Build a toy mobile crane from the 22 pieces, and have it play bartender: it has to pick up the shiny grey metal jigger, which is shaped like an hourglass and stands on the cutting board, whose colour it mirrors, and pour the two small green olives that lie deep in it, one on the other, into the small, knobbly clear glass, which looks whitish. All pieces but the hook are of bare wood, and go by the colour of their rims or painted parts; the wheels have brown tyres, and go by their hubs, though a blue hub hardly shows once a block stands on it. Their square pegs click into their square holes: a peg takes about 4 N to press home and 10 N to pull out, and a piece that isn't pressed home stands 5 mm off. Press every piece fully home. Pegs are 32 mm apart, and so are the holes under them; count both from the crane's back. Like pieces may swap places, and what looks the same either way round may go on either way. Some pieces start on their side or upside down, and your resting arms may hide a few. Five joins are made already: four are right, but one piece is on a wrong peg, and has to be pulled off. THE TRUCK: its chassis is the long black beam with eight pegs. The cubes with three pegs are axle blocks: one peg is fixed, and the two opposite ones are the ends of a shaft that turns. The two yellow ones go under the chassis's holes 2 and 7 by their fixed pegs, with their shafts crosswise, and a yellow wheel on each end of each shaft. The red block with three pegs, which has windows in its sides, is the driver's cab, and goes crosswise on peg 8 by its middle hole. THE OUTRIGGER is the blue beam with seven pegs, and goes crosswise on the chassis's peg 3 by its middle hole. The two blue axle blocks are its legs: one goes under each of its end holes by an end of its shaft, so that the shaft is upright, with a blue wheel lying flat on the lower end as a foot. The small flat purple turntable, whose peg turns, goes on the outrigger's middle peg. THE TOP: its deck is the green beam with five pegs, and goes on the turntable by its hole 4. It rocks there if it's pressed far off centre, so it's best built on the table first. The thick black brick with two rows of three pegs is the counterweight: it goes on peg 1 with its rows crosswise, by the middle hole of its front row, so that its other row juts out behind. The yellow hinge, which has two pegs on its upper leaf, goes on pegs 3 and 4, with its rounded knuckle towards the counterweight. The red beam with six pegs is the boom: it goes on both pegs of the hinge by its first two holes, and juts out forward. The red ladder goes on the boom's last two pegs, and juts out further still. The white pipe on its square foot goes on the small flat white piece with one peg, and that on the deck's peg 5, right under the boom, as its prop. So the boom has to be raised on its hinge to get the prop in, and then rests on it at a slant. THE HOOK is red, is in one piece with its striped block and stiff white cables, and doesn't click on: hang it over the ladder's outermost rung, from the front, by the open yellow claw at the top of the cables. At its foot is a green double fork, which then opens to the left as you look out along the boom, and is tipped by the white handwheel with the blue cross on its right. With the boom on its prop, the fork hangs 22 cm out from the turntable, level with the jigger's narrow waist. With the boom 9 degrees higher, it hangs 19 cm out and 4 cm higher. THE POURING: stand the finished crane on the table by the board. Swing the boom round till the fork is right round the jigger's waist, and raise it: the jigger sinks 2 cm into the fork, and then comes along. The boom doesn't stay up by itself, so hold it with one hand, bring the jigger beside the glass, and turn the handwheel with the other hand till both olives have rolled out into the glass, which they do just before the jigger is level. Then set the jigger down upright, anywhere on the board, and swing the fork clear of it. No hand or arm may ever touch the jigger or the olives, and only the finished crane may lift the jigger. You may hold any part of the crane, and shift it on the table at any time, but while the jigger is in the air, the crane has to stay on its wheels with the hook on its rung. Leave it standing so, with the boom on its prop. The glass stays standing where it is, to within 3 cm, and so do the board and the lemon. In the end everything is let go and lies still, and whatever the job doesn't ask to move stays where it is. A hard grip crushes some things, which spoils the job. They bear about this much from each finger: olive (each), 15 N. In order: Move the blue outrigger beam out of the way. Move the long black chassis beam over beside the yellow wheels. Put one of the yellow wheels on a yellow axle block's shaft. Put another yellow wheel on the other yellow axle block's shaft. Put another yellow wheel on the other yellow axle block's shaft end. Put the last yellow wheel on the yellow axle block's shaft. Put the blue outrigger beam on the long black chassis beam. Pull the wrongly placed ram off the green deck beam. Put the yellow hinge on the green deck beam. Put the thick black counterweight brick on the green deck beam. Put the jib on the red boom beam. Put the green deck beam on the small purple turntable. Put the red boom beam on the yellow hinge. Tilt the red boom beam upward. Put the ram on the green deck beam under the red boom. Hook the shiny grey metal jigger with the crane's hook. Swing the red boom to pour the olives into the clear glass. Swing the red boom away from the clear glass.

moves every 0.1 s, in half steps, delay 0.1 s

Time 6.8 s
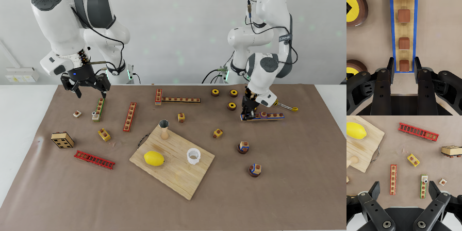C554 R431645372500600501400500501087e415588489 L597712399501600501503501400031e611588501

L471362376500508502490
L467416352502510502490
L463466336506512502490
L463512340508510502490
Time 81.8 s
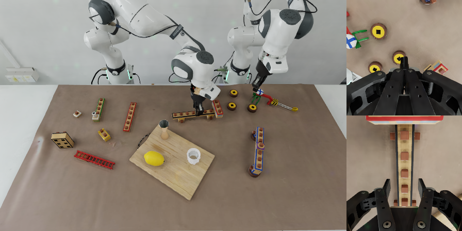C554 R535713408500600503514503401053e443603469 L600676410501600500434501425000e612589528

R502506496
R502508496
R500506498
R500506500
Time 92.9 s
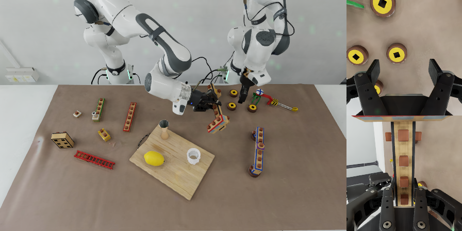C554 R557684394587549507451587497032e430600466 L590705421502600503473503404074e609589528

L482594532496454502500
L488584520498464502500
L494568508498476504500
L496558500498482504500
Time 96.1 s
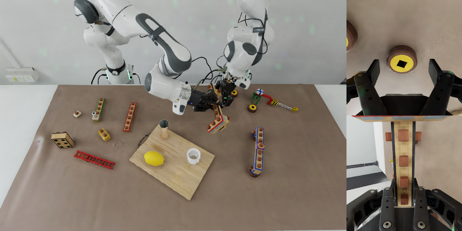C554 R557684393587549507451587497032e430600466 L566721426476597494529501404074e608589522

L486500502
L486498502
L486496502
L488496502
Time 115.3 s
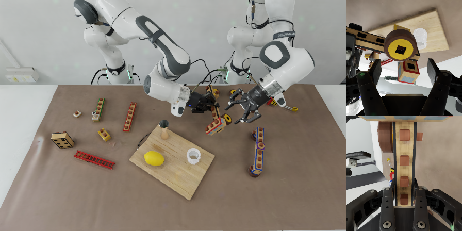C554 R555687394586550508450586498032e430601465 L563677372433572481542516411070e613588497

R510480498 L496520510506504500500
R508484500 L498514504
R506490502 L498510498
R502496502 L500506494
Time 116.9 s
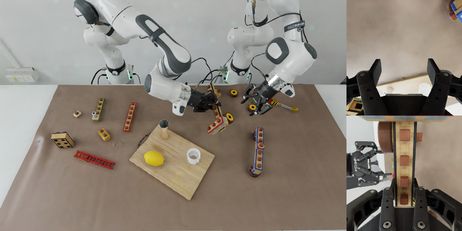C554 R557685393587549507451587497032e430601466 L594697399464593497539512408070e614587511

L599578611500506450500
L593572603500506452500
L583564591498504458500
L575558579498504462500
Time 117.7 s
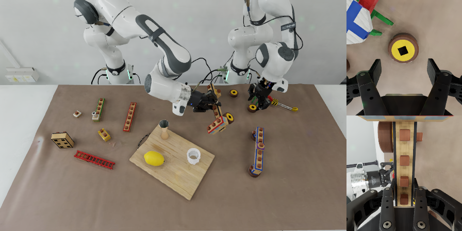C554 R557685393587549507451587497032e430601466 L614719422495600504536506407070e610588519

L512518504494500490500
L510510498494500492500
L510504496496500492500
L510502494496500492500
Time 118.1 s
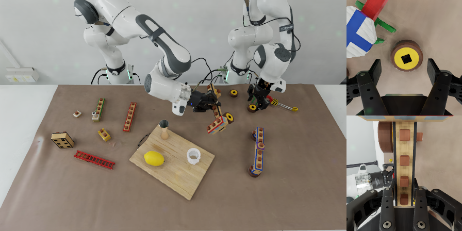C554 R556685394587549507451587497032e430601466 L615721423497600503536504407070e610588519

L508502494496500492500
L508502494496500492500
L506502496496500494500
L504502500
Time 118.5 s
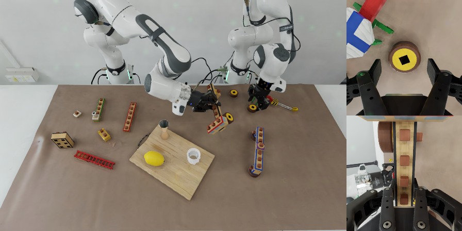C554 R556685394587549507451587497032e430600466 L616721422499600502536502407070e609588519

hold
hold
hold
hold
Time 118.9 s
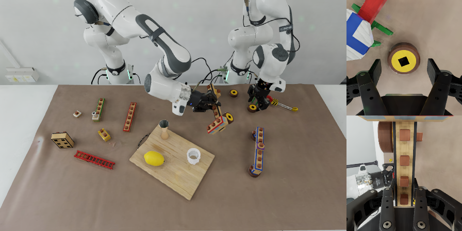C554 R556685394587549507451587497032e430600466 L616722422500600501536501407070e609588519

hold
L500508500
L500516500
L500522500
L498522500
L498524500
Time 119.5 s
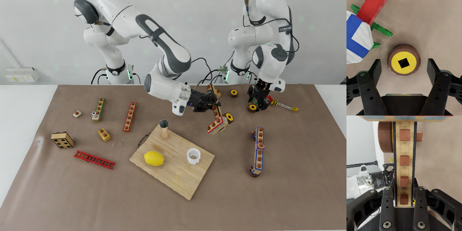C554 R556685394587549507451587497032e430600466 L616723423501600500536500407070e609588518

L498524498
L498526496
L498526496
L498522496
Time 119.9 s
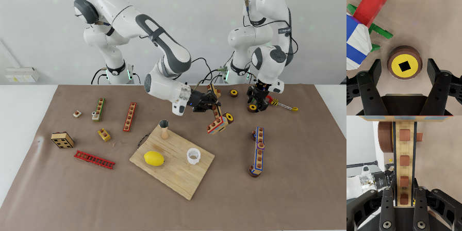C554 R556685394587549507451587497032e430600466 L616726423501600500536500407070e609588516

L498516498
L498512498
L500508496
L500506496
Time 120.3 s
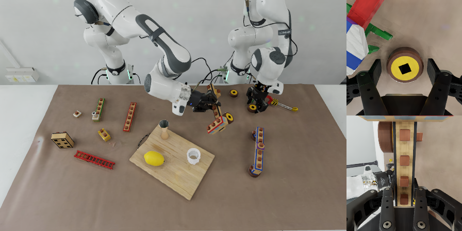C554 R556685394587549507451587497032e430600466 L616727423500600501536500407070e610587515

L500506496
L498506496502500502460
L498506496502500502460
L498502496502500502460
L498500494502500502460
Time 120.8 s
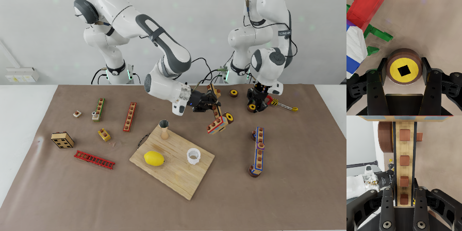C554 R556685394587549507451587497032e430600466 L616728423500600501536501407052e610587514

L498500496502500502460
L500500496502500500460
hold
hold
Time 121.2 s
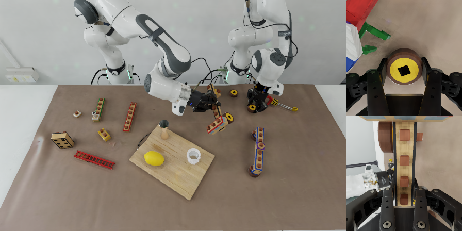C554 R556685394587549507451587497032e430600466 L616728422500600501536501407052e610587513

hold
hold
hold
hold
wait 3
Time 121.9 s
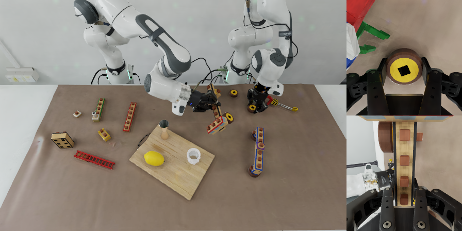C554 R556685394587549507451587497032e430600466 L616728422500600502536501407052e610587512

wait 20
L500484502
L500470502
L484440498498506504490
L468410488496512510490
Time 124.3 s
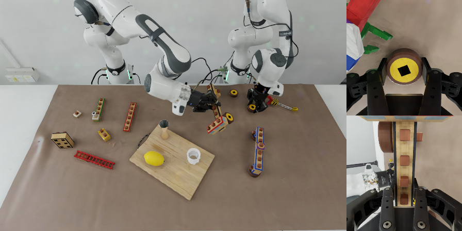C554 R556685394587549507451587497032e430600466 L616727424500600505536505407052e610587514

L434378476490524520490
L400356469486534530490
L372346467482542540490
L358346469480548544490
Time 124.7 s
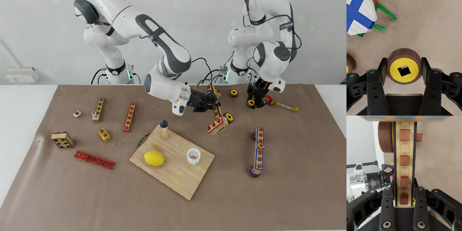C554 R556685394587549507451587497032e430600466 L606712421492600506524508403052e610588522

L354348469478550546490
L352352469478550548490
L358358469476548548490
L362364471476546546490
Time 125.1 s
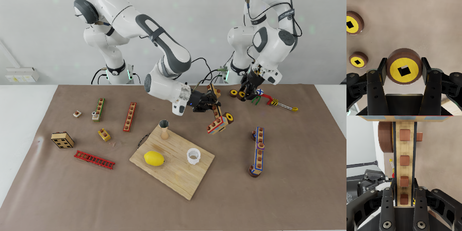C554 R556685394587549507451587497032e430600466 L586692418474597503500503400052e614590529

L374378473476540542490
L382390477476536540490
L398418481478530534490
L412444483482524530490
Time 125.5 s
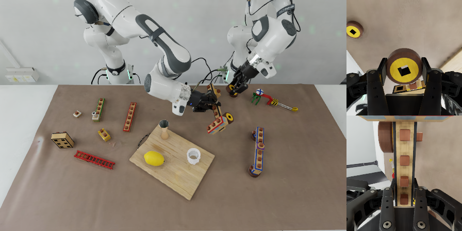C554 R556685394587549507451587497032e430600466 L570679415460592501483494402052e617590530

L434470486486516524490
L450488484488510518490
L464492480490506514490
L472492480490504514490
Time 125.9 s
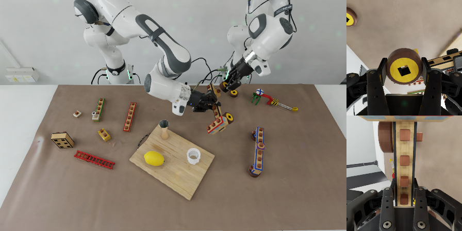C554 R556685394587549507451587497032e430600466 L564678416456590502478492403052e618590530

L474490480490504514490
L476488480490504514490
L478486480490502512490
L478486480490502512490
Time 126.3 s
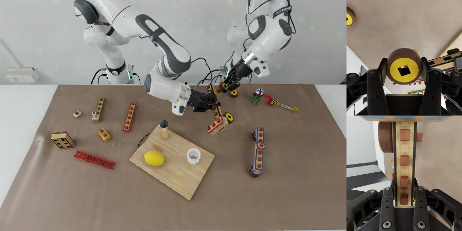C554 R556685394587549507451587497032e430600466 L563678415455589502478491403052e618589529

L482488486492502510490
L490492492494502506490
L496496496
hold
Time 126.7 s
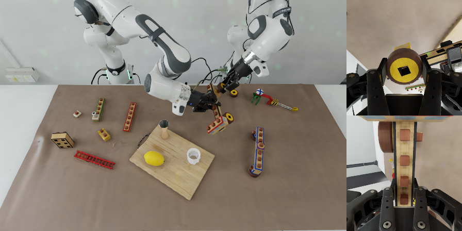C554 R556685394587549507451587497032e430600466 L561677413452587499477486404052e619589528

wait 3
L500502502
L498504502
L496506502500500502490
L496506502
L496506502
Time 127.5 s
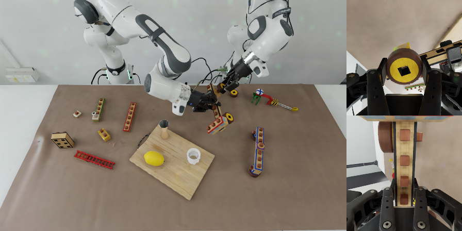C554 R556685394587549507451587497032e430600466 L561677413451587499477486404052e619589528

L496506500
L496504500
L496504500
L496504498
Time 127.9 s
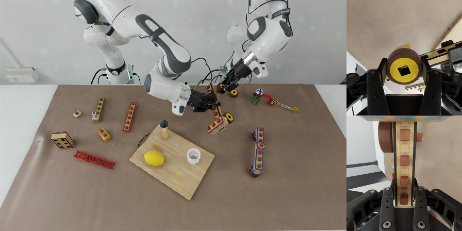C554 R556685394587549507451587497032e430600466 L561678414451587499477486404052e620589528

L496504498
L498502498
L498502498
hold
L498502498
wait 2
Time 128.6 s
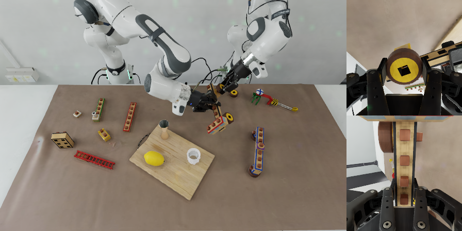C554 R556685394587549507451587497032e430600466 L560679414451587499477486404052e619589528

L498500500
hold
L498500500
hold
hold
L498500500
L498502498
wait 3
L500502500
hold
L498502500
L498504500
L498506500
L498506500
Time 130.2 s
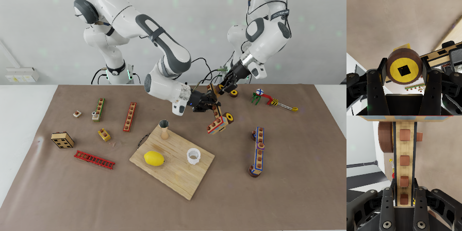C554 R556685394587549507451587497032e430600466 L559679413451587499477486404052e619589527

L498504500
hold
hold
hold
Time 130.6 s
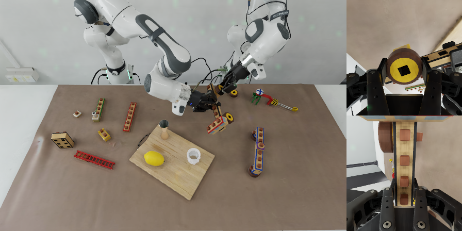C554 R557684394587549507451587496032e430600466 L559680413451587499477486404052e619589527

hold
R504492500 L500504504
R508484500500500498490 L498510506502500500490
R512478500 L496516508
R514474502500500496490 L494522510504502498490
R518468502 L492528512
R520464500 L490532514
R518464500 L490528512
R518466500 L492526512
R518466502 L492526514
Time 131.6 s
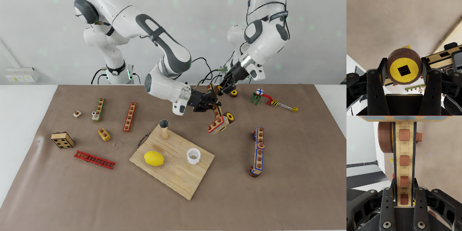C554 R557684393587549507451587496032e430601466 L559681413451587499477486404052e619589526

R518466502 L494524514
R514474502 L494520512
R510482502 L496514508
R506488502 L498512508502500500490
R506488502502500498490 L498510506
R502494502 L498508504
R500500502502500500490 L500504504
R498504502 L500500502
R494510502502502502490 L500498500500500500490
R494510502
R494510502
R494510502
R494510502
R494510502
R494510502
R494510502
R494508502
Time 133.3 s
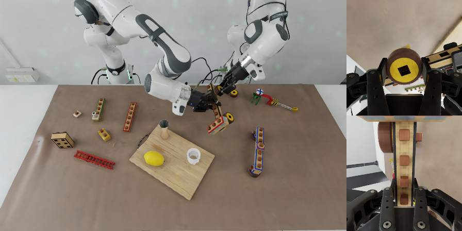C554 R557684393587549507451587497032e430601466 L559681413451587499477486404052e619589526

R496508502
R496508502
R496506500 L502496498
R496506500 L502496498
R496506500 L502494498
R496504500 L502494498500498500518
R496504500 L502494498500498500518
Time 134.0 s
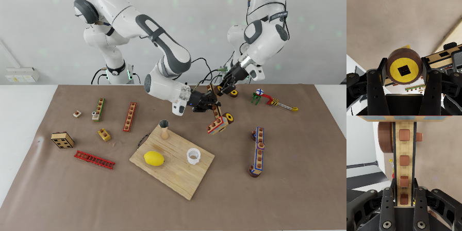C554 R556685394587549507451587498032e430601466 L558681413451587499477486404052e619589526

R496504500 L502494498500498500518
L502496500500498500512
R504490498 L504502504
R506484496 L504506506
